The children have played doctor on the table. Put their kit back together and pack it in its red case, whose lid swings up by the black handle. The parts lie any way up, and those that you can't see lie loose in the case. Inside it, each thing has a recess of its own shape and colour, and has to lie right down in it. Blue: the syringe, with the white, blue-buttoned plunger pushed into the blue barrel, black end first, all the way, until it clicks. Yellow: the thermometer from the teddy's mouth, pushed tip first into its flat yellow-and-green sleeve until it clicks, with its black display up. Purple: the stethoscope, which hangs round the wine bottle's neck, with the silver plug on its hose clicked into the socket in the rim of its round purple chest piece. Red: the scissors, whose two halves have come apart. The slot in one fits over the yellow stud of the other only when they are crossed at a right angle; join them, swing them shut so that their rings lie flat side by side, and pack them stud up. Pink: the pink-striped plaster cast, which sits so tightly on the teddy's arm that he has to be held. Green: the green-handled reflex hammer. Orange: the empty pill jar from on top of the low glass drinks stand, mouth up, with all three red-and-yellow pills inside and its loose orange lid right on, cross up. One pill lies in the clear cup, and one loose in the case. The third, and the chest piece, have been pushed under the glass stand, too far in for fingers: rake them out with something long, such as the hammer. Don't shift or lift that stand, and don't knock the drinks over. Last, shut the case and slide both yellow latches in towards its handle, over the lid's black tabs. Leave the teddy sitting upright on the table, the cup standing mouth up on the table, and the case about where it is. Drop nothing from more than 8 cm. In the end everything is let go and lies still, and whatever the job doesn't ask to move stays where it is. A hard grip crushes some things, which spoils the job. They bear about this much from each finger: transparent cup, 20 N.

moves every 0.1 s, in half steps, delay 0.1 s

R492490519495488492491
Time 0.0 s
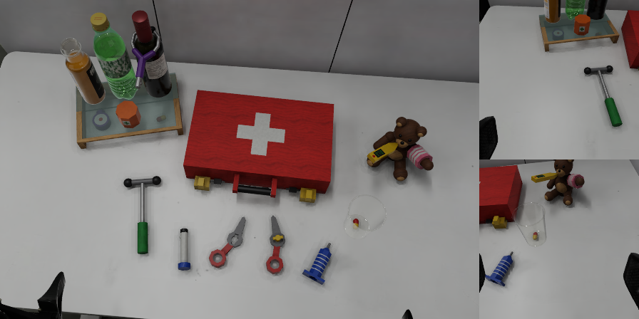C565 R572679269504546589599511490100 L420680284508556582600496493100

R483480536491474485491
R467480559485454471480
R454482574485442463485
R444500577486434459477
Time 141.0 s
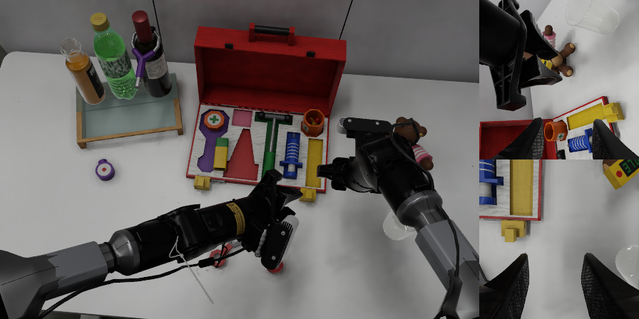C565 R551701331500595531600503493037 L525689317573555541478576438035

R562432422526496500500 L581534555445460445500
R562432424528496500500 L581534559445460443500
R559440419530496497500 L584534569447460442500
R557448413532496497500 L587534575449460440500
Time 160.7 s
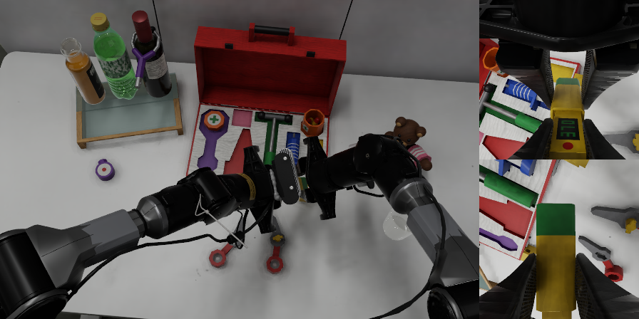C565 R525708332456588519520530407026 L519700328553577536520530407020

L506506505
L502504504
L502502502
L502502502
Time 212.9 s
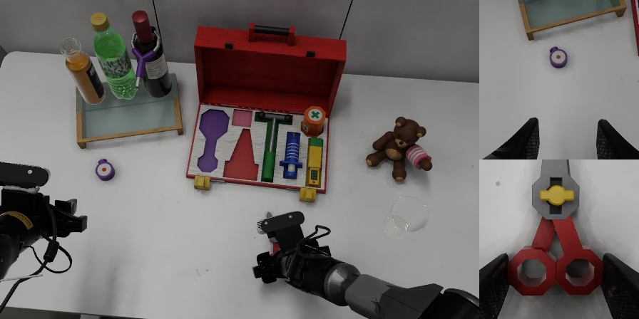C565 R521736304490594532596501529064 L426684314508581558599500487040

R502500498500500500460
R500500498
R500502498
R502500498
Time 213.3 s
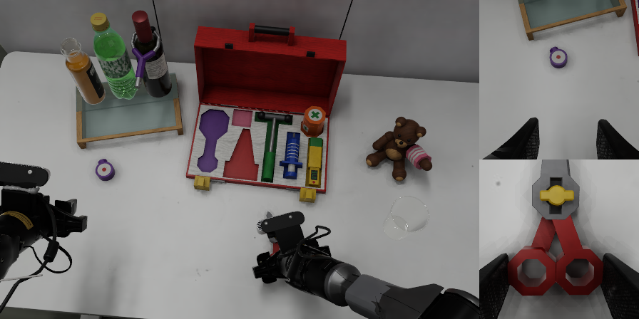C565 R521736304490594532596501529064 L426684314508581558599500487040

hold
R502484498
R500468498
R489452517500504498490
R477438540502508500490
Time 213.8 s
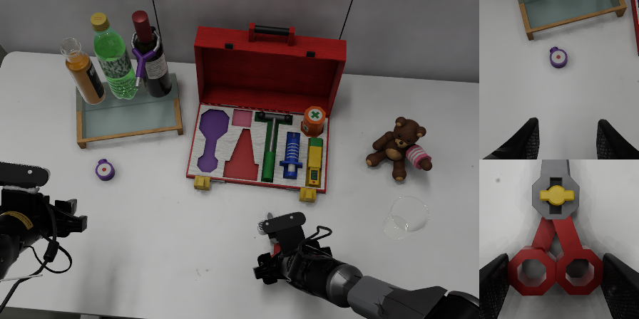C565 R521735304490595531596500528064 L426684314508581558599500487040

R455440578504514502490
R441446602506518503490
R440460616504522502490
R444468617502524500490
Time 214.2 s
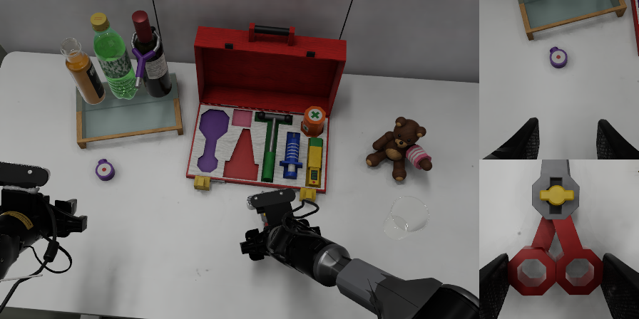C565 R515728315493594533598500521064 L426684314508581558599500487040

R448472619502528500490
R450472621502530502490
R452476623500532502490
R456480622500534504490
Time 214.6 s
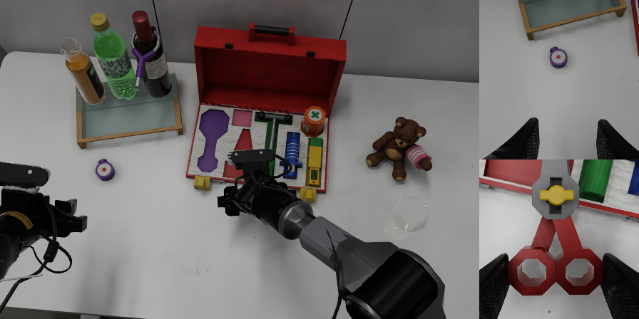C565 R505726334499594534600499507064 L426684314508581558599500487040

R467496601498532504490
R479508582498528504490
R490516549500518502490
R496514524500510502490
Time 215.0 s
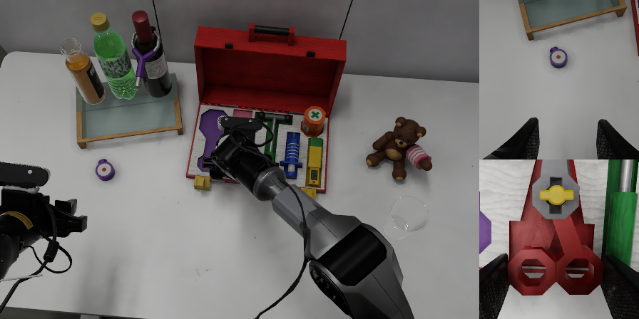C565 R500729349503594533600499491064 L426684314508581558599500487040

R499504512
R497494512
R497488514504500504490
R495484514504500504490
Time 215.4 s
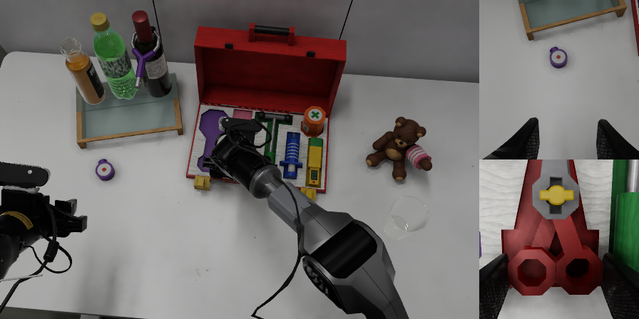C565 R500732350505595531599498488064 L426684314508581558599500487040

R495484514504500504490
R497484512504500504490
R497482512504500504490
R495482512504500504490
R497482512504500504490
R497486510
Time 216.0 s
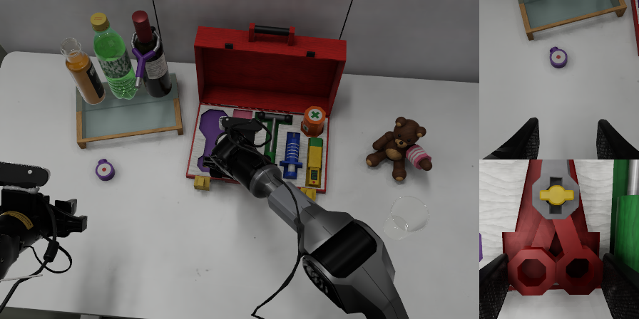C565 R500732351505595532599499488064 L426684314508581558599500487040

R498490504
R496492502
R496494502
R498494500
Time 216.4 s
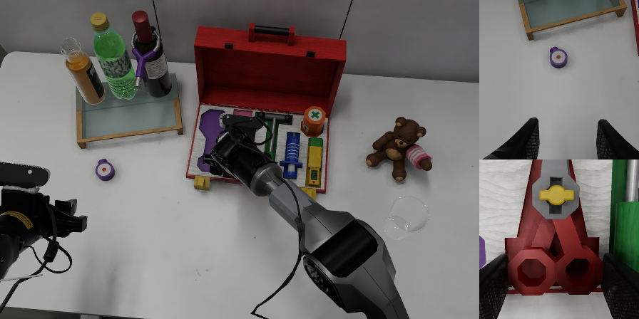C565 R500731352504595532599500488064 L426684314508581558599500487040

R498496500
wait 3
R498500498502500502490
R496502498
R498504496
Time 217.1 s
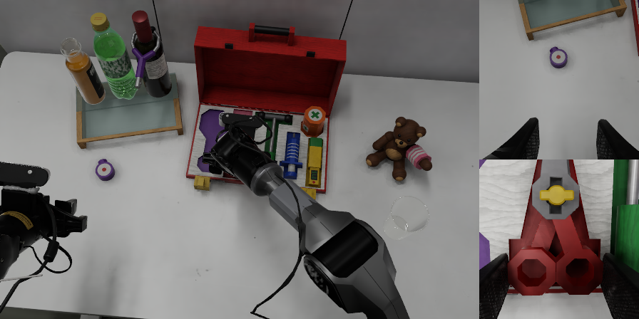C565 R499730352503594533599501488064 L426684314508581558599500487040

R502508496
R504512496
R502514496
R502518496
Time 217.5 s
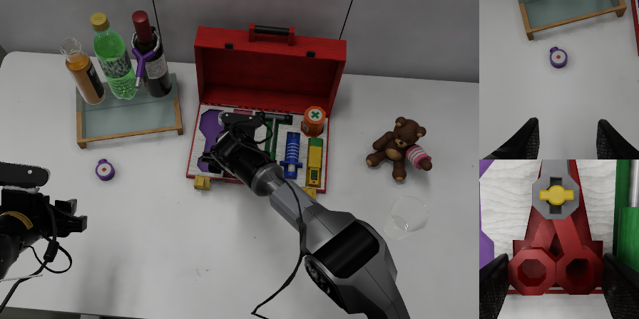C565 R499730352502594534599502489064 L426684314508581558599500487040

R504520496
R503520494
R503518494
R505516494
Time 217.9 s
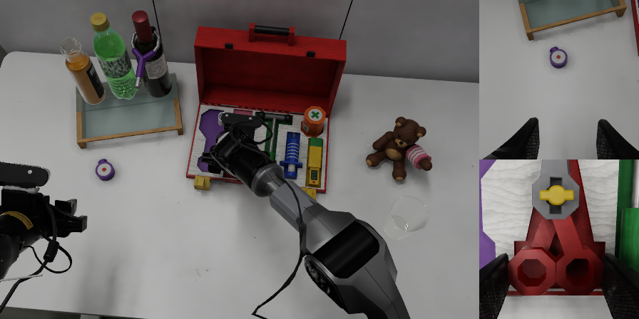C565 R499731352501594534599502489064 L426684314508581558599500487040

R506516495
R506516495500502496515
R504512496500502498515
R504510498500500498513
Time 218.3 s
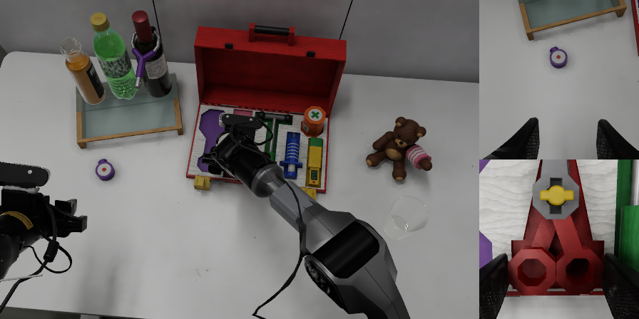C565 R499731352502594534599502488070 L426684314508581558599500487040

R502510496
R502506496
R502504498
R500504498
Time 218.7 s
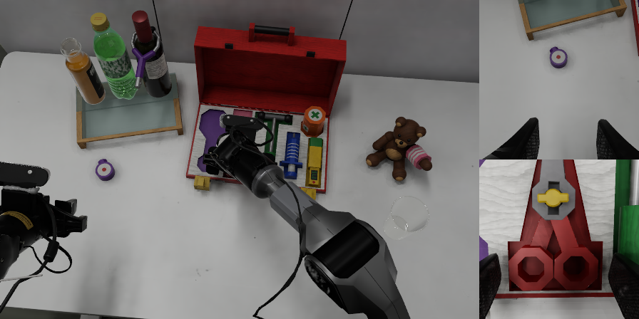C565 R499732352503594535599502488077 L426684314508581558599500487040

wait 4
R500496498
R500488498
R500480498
R500474498
R498456498
R496438500
R496444500 L498496528504496502500
R494458501 L499490556508492503500
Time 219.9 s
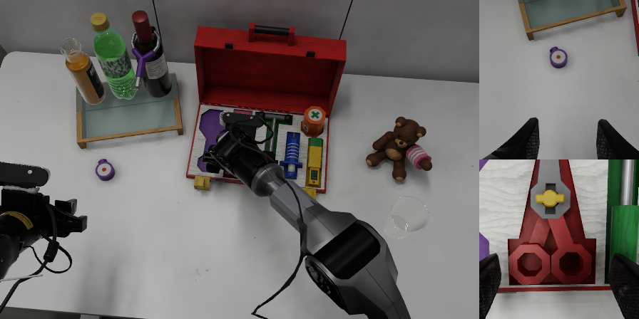C565 R500728352504594534599500488077 L426685315508581558599500487040

R496474498 L504488596516488503495
R494480499 L515486625524490502495
R494482499 L532488638528494500494
R494482501 L548490638530500497500
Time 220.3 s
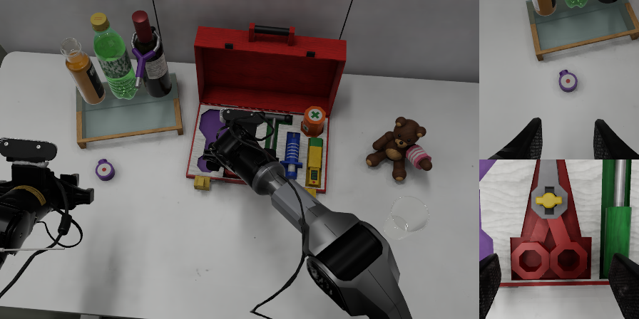C565 R500726352504594534599500488077 L426686328502578562600504493035

R496482500 L562492633526506494500
R498488500 L572492630523508492500
R498494500 L575494628519510490500
L577498626517510490500
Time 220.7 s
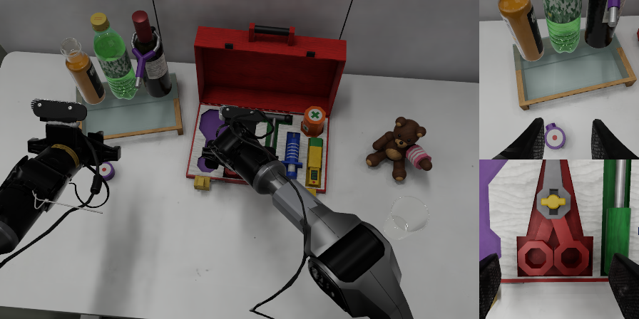C565 R499724352503594534599501488077 L434687350504571570600503491033

L570500608513510491500
L564502593511508491500
L550500568509506493500
L541500553508506495500
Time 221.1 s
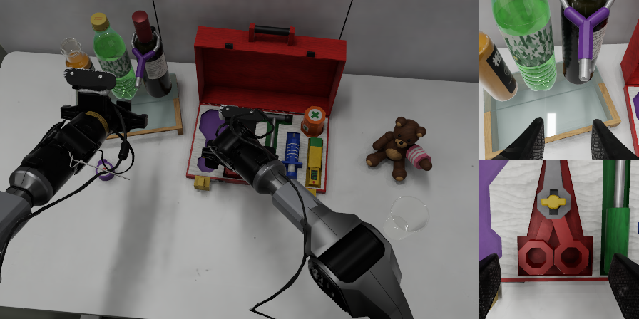C565 R499724352503594534599502488077 L444690367509567574599501487033

L527494532506504495500
L520490518504504496500
L515488509
L513488507
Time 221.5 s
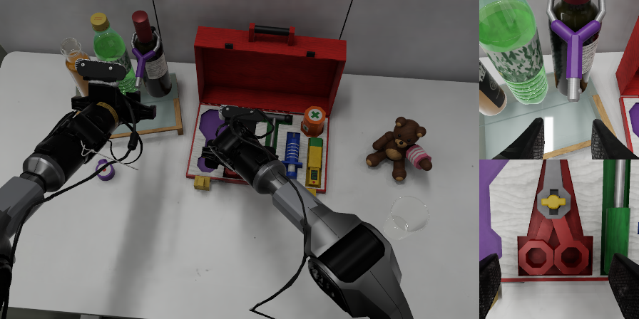C565 R499724352503594534599502488077 L447691371511566574599500486033

L510488505
L511488507
L510490505
L508494501
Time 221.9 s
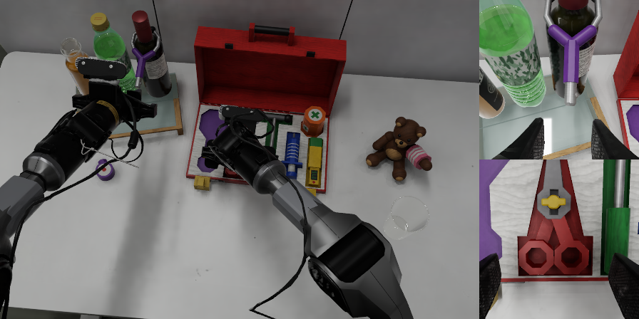C565 R499724352503594534599502488077 L447690372512565575599499485033

L504498500
hold
hold
hold
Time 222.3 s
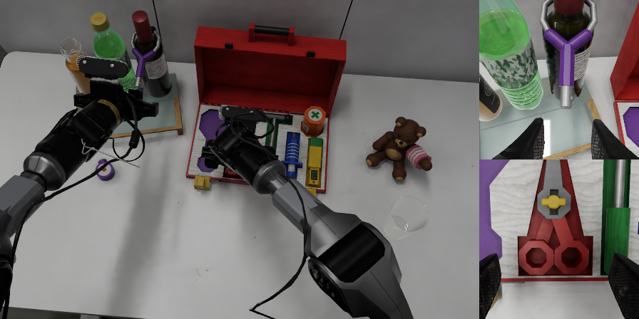C565 R499724352503594534599502488077 L448690372512565575599499485033

L501510514
L500518526
L501520530500502502500
L498518528
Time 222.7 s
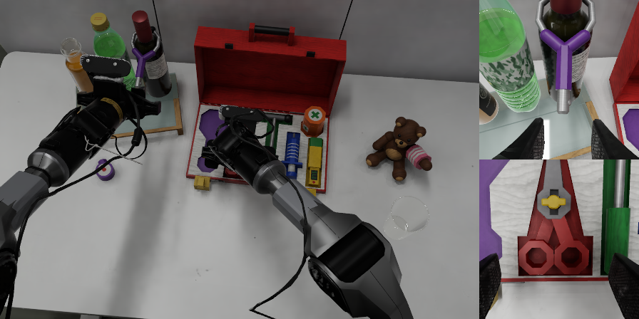C565 R499724352503594534599502488077 L449692374513565575599498484033

L496514524
L494512521
L492510519
L491510517
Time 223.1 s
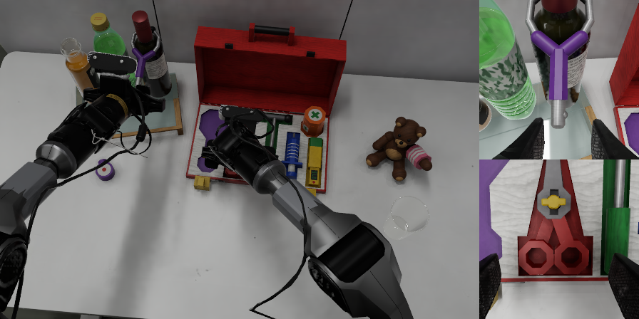C565 R499724352503594534599502488077 L450695378514565574598499483033

L491508517
L491508517
L491508515
L491504511
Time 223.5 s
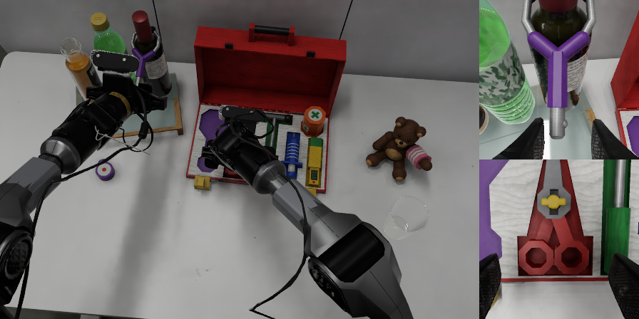C565 R499724352503594534599501488077 L451696380514565574598499482033

L491502507
L490498505
L490498505
L490498503
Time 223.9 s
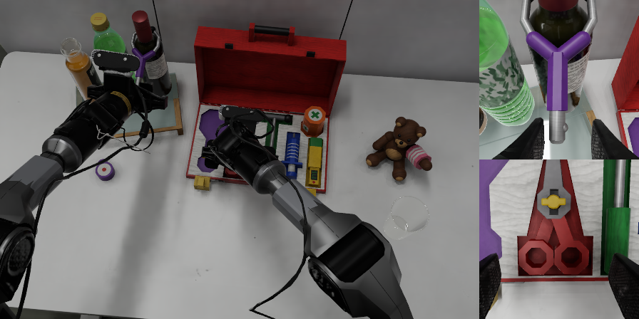C565 R499724352503594534599501488077 L451697380514565574598499482033

L490498503
L492500503500498500467
L494500503500498500467
L496500500500498500482
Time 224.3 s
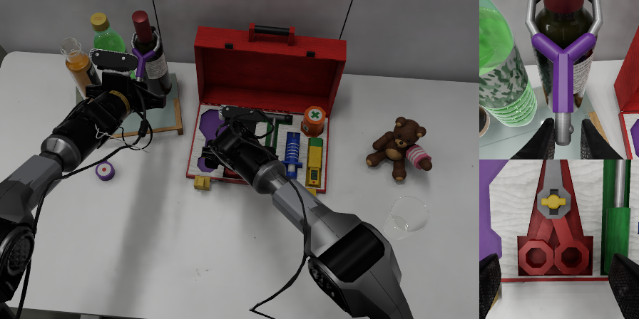C565 R499724352503594534599501488077 L450697381513565575599499483015

L500500500500500500490
L500500500498500500490
L500500500498500500490
hold
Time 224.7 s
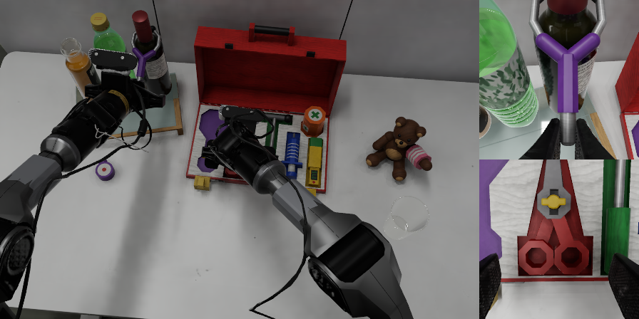C565 R499724352503594534599501488077 L449697381513565575599499483011

hold
hold
hold
R505480486493498509495 L500494500
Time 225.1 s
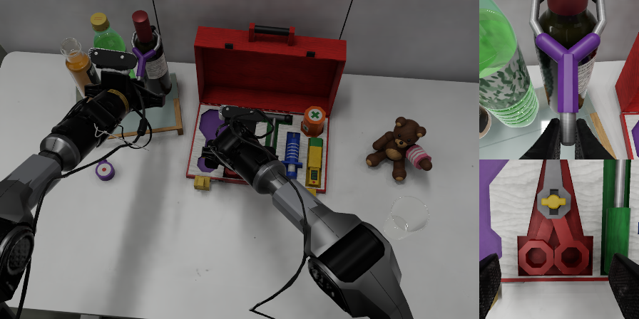C565 R499724352503594534599501488077 L449696381513565575599499483011

R508460473485496517495 L498488500
R509430447479490532487 L500478504
R514408433474486542490 L501470506
R513400421474482550485 L498456504
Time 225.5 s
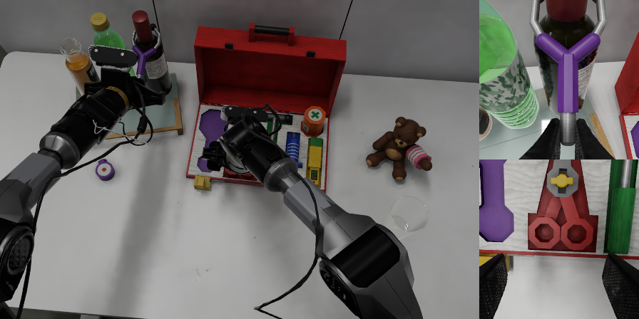C565 R499717346491596526599512492066 L450695382513566574599499483011

R507400415477482556489 L498446502
R502402411483482562484 L498432498
R498400412487484563488 L496422496
R499396420498490566483 L495418494
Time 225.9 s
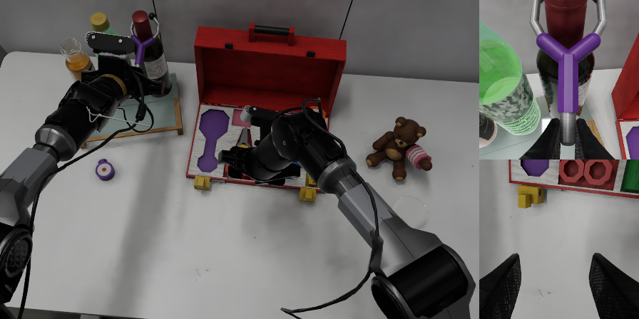C565 R500701332460591511591541497046 L450688383513566574599499483011

R500390426504494570488 L497418494
R505386437512502571492 L494436474
R509380445518508573500 L490452455
R515390461522512564500 L488468431
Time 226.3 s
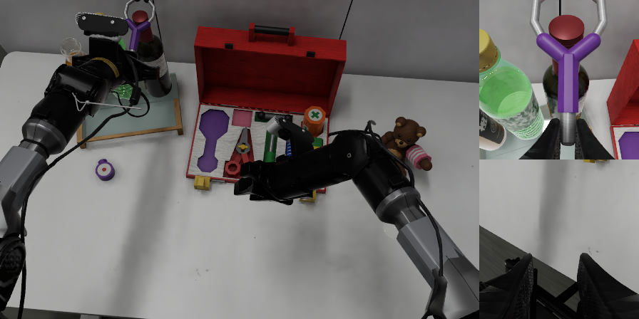C565 R500684319428569509570572501031 L449676381513566574599499483011

R519402470523516554500 L487484415
R519426484520514540500 L492494404
R517444490517514529500 L499494400500502500490
R514468499512510517500 L523496390500512496490
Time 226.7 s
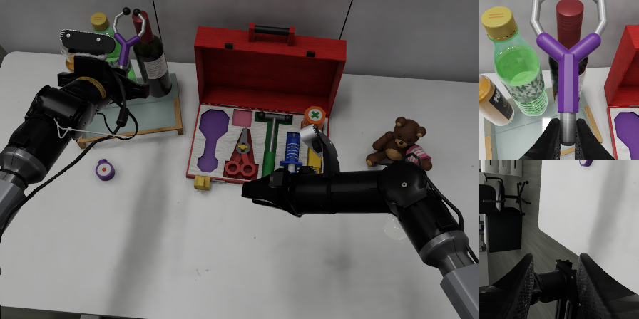C565 R503669313413545519546588506030 L447673368513566574599499484010

R510484501507506507500 L546498382499520492490
R508494503502504504500 L566504380499528488490
R506498503 L578508383499532486490
R506498503 L589508392501536484490
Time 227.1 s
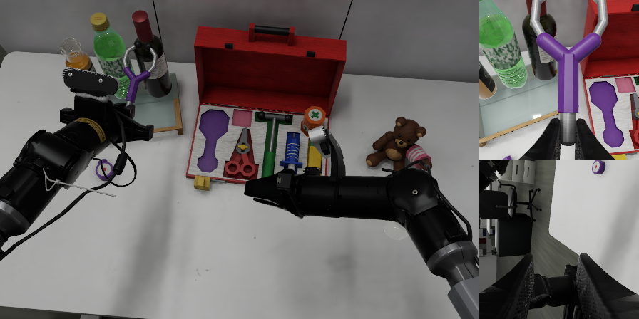C565 R503667313411540522542590508030 L454673350523567571596495473010

R506498505 L595508397501538484490
R506498503 L602508405499540484490
R504498502 L606508408498540482490
L606506408496540482490
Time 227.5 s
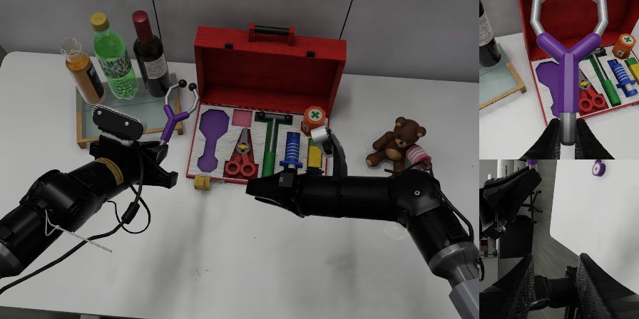C565 R504666313411539523542591507030 L470675333542566562588487454010

L604504405496540482490
L585502410497536484490
L567500416499530486490
L542500434499522488490
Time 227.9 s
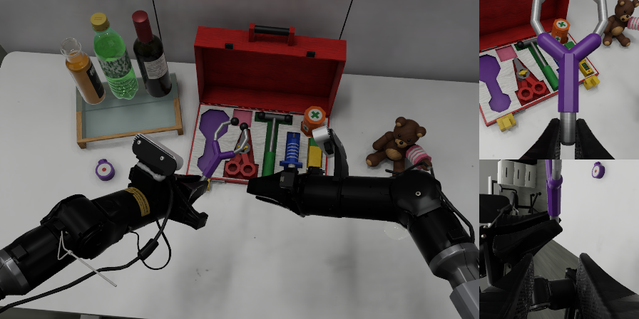C565 R504666313411539524542591507030 L486676318560564549574479436010

L528500447499516490490
L513498469501508494490
L507498483502504496490
L501498492
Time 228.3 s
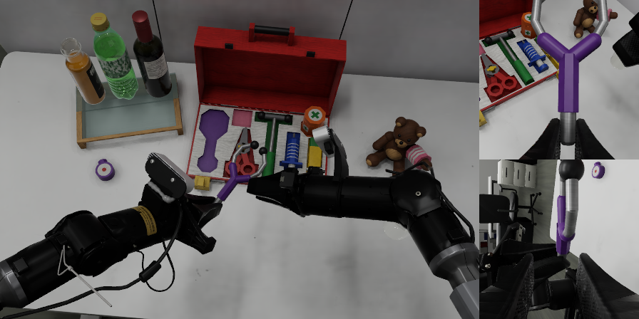C565 R504666313411539524542591507030 L491677311566562542568475431010

L500498496
L500498496
L500498496
hold
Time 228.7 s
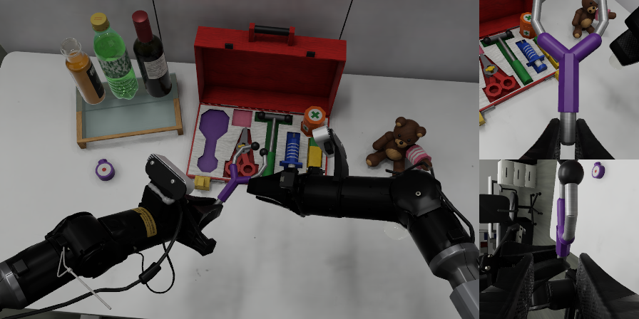C565 R504666313411539524542591507030 L491677310566561542567475430011

hold
hold
hold
hold
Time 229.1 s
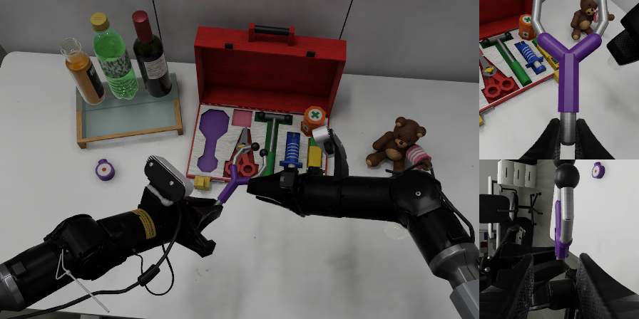C565 R504666313411539524542591507030 L491676310567561543567475430011

R484510503502500500500
R472520506504500502500
R471522509
R469524511
R471524511500500498500
